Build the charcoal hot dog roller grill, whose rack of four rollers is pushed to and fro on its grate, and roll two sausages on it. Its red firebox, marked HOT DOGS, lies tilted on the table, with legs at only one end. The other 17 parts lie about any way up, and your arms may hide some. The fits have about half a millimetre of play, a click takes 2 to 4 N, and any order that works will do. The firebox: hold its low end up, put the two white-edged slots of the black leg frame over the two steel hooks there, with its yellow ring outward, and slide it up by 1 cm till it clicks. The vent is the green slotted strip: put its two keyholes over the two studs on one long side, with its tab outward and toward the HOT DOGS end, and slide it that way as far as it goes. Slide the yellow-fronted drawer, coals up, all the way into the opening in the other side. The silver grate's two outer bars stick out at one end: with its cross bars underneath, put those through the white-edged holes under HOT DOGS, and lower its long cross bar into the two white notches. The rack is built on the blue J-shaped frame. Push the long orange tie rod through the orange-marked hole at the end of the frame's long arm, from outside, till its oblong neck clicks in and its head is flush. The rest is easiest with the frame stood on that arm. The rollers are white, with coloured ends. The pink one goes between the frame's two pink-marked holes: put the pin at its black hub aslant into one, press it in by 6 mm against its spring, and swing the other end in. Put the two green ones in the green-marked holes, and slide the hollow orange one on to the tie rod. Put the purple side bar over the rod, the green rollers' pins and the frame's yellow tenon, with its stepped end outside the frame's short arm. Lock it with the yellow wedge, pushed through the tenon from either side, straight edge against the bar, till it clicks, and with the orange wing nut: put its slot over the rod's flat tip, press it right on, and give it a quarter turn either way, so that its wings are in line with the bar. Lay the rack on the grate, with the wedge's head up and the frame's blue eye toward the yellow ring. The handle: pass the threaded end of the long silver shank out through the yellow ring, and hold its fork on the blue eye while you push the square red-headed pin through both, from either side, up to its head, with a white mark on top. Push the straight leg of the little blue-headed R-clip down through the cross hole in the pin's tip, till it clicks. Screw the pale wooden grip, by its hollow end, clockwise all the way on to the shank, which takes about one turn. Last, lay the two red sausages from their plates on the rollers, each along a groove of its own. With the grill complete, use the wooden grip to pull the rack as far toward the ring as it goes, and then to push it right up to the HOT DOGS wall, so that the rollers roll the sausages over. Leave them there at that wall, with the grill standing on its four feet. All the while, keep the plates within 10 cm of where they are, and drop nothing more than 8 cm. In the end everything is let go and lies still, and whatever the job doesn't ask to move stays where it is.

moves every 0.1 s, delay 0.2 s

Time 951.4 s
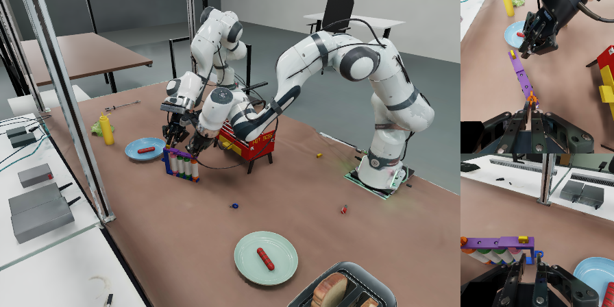C534 R433674522471572437409499542020e490566637 L465667499467587537575500567004e595565488

R498507492
R498507492
R498507492
R498507493
R498506493
R499504494
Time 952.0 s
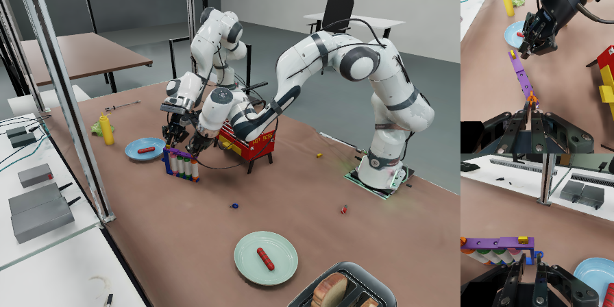C534 R433674521471572437409499541020e490566637 L465667499467587537575500567004e595565488

R499502496
R500500496498501498500
R500500497498501498500
R500500497498501498500
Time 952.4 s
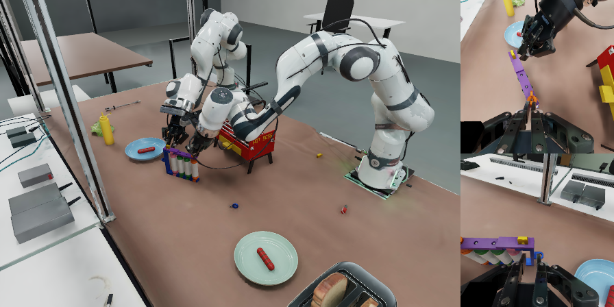C534 R432676521470572437409498541020e490568636 L465667499467587537575500567004e595565488

R500500498498501498500
R501500498
R501500497
R502500497
R501501497
R501502496
R501502496
R501501496
R501501497
R501501497
R501501497
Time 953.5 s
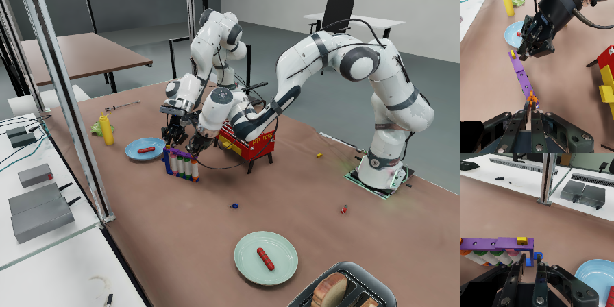C534 R432676520470572437409499541020e489568636 L465667499467587537575500567004e595565488

R501501497
R501501497
R501501497
R500501498
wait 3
R499498500
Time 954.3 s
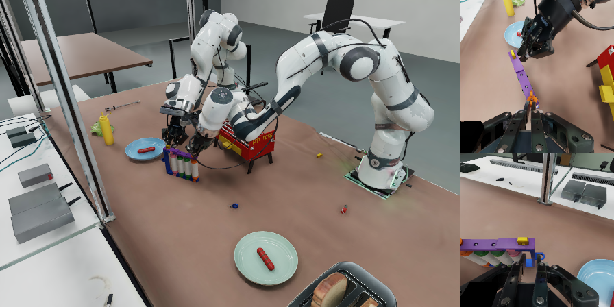C534 R432676520471571436409500541020e489569635 L465667499467587537575500567004e595565488

R499498500
hold
hold
hold
R499499500
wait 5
R499501500
R498503499
R498503499
R499503499
R500502498
R500502498
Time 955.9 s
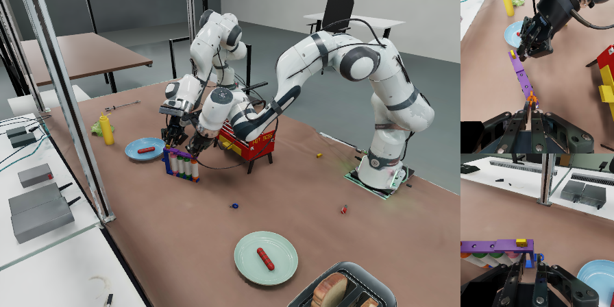C534 R432676519471571436409501542020e489569635 L465667499467587537575500567004e596565488

R500502499
R500502499
R501502499
R501502499
R501502499
R501503499
R501503499
R501502499
R501502499
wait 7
R499501499
R499502498
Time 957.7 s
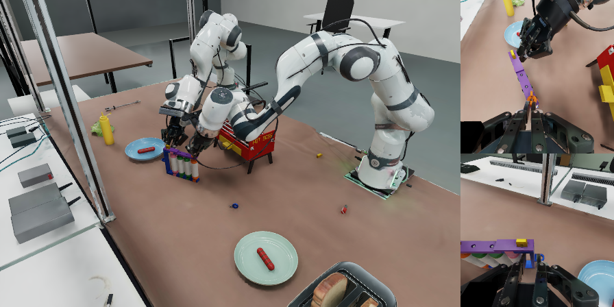C534 R432677519471571436409501542020e489570635 L465667499467587537575500567004e596565488

R499502498
R499502499
hold
hold
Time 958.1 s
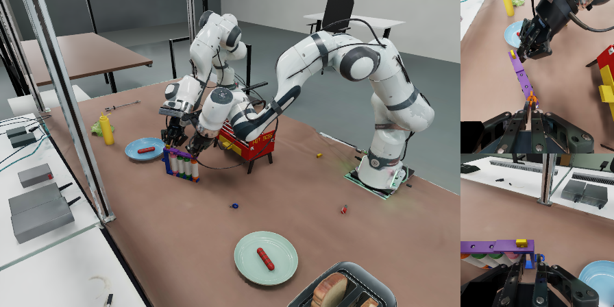C534 R432677518471571436409501542020e489570634 L465667499467587537575500567004e596565488

hold
R499501499
R498502498
R498502498
R498502498
R499501499
hold
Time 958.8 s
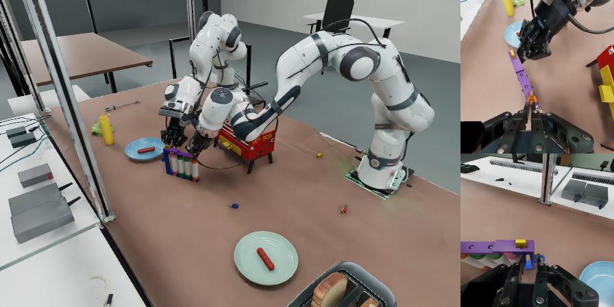C534 R431678518471571436409501542020e488571634 L465667499467587537575500567004e596565488

hold
R499502499
R499503498
R499503498
R499502499
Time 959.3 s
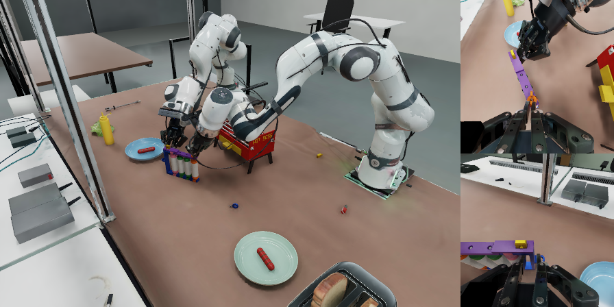C534 R431678518471571436409501542020e488571634 L465667499467587537575500567004e596565488

hold
hold
hold
hold
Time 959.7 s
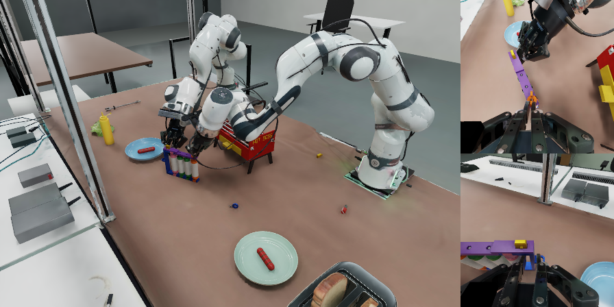C534 R431679517471571436409501542020e488572633 L465667499467587537575500567004e596565488

R498501499
R498502497
R498502497
R499502498
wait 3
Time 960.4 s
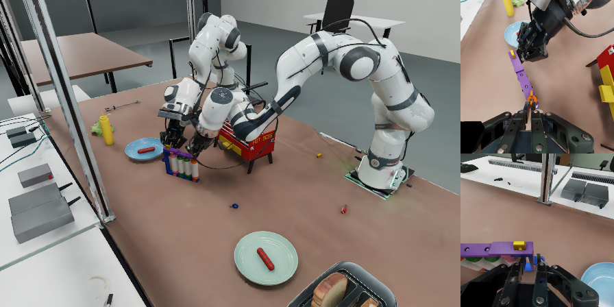C534 R431679517471571436409501542020e487572633 L465667499467587537575500566004e596565488

R500501499
R499503497
R499503498
R499502498
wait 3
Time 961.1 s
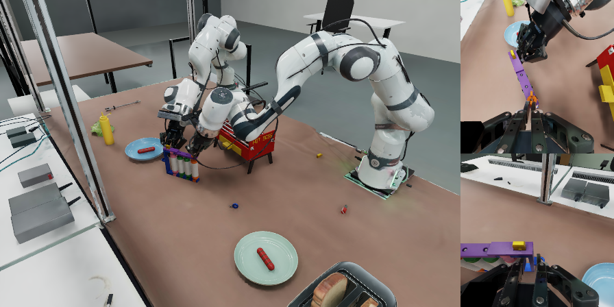C534 R430680516471571436409501542020e487573633 L465667499467587537575500566004e596565488

hold
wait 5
R500500500500500500480
R500500500500500500480
R500500500500500500481
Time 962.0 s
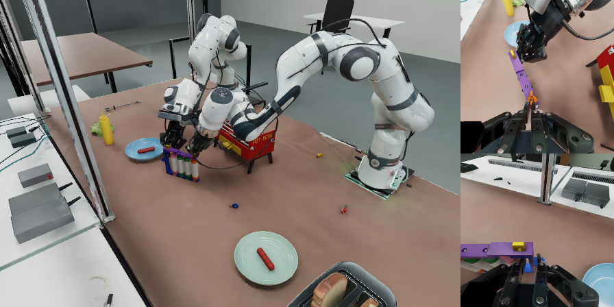C534 R430680516471571436409501542020e487573633 L465667499467587537575500566004e596565488

R500500500500500500492
R500500500500500500492
R500500500500500500492
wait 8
L500500500500496500497
L500500500500493500497
L501500500500489500497
L502500502500487499497
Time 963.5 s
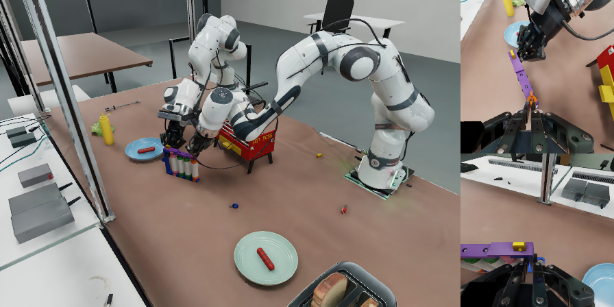C534 R430680516471571436409501542008e487573633 L465667499466587537574500567004e596565488

L504500504500486499497
L504500504500486500497
L504500503500485500497
L504500503500485500497
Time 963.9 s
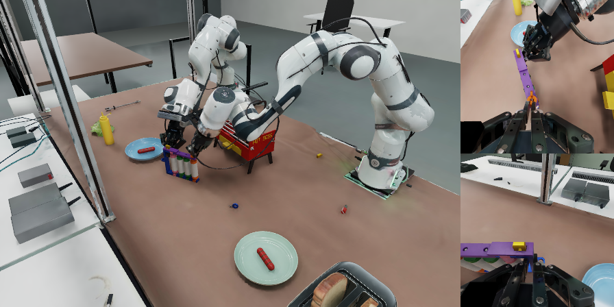C534 R430680516471571436409501542008e487573633 L464667498463586534568499573004e596564489

L505500503500485500497
L505500503500485500497
L505500503500485500497
L504500503500484500497
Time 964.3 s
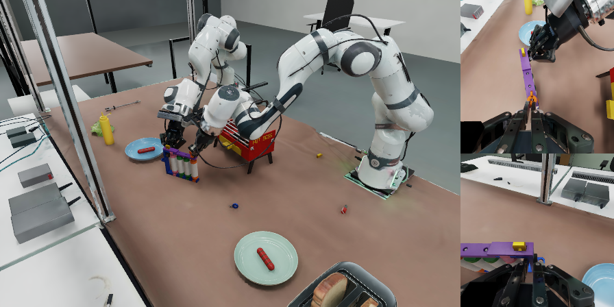C534 R430680516471571436409501542008e487573633 L465667499460587530559500581004e597562491

L504500503500485500497
L504500503500486500497
L504500503500488500497
L504500503501490500497
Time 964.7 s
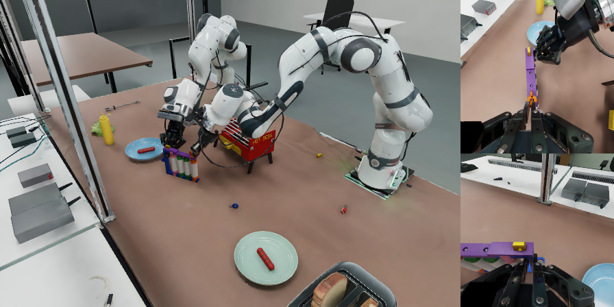C534 R430680516471571436409501542008e487573633 L465667499456587524549500587004e598561494

L504500502501493500497
L503500502500495500497
L503500501500496500497
L503500501500496500497
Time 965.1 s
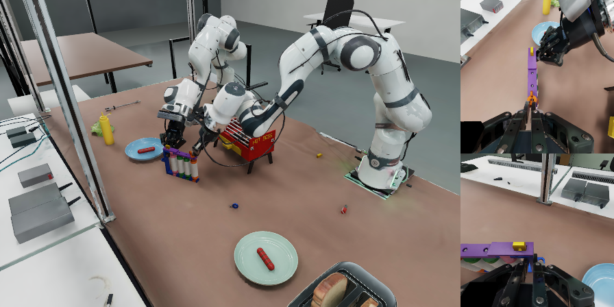C534 R430680516471571436409501542008e487573633 L465667499455587522543500590004e599560496

L503500501500496500497
L503500501500496500497
L503500501500496500497
L503500501500496500497
L503500501500497500497
L503500502
L503500502
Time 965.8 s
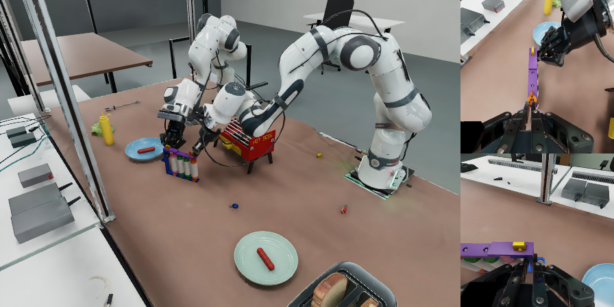C534 R430680516471571436409501542008e487573633 L465667499455587521542500591004e599560496

L503500501
L503500501
L503500501501498500517
L503500501501498500517
L503500501501498500516
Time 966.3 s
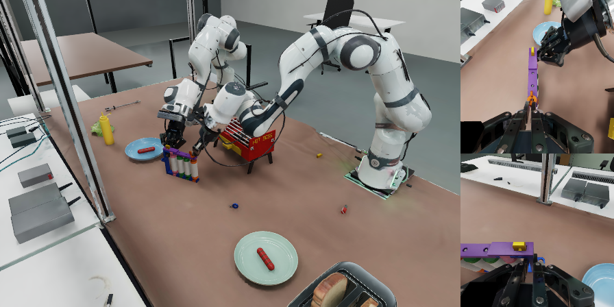C534 R430680516471571436409501542008e487573633 L465667499455587521542500591004e599560496

L502499501500498500505
L501498501
L501498501
L501497501
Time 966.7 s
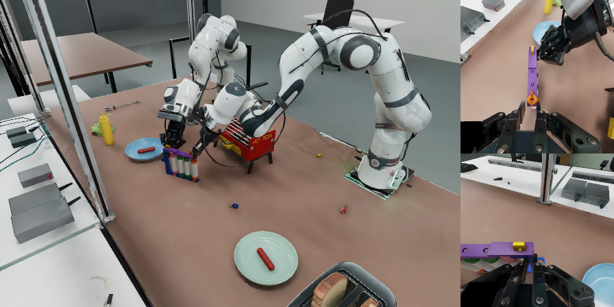C534 R430680516471571436409501542008e487573633 L466668500455587521542500591020e599560496

L501497500
L501498500
L502498500
L502498500
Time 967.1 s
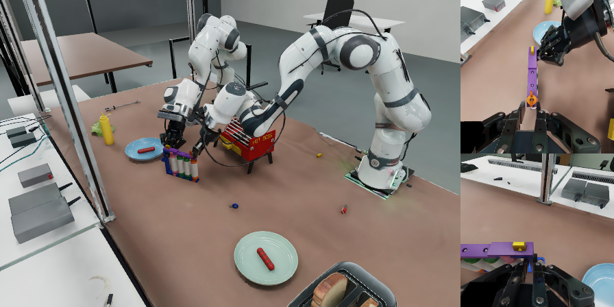C534 R430680516471571436409501542008e487573633 L465668500455587520541500591020e599560497

L502497500
L501497500
L501497500
L501497500
L501497500
L501497500
L501497500
L502498500
L502499500
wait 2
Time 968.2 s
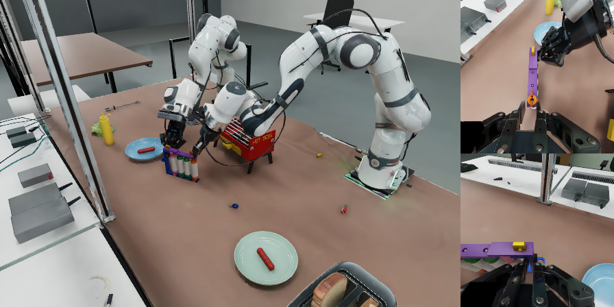C534 R430680516471571436409501542008e487573633 L466667500454587520540500592020e599559497

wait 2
L501499500
L501497500
L502495499
L503493499
L506489498
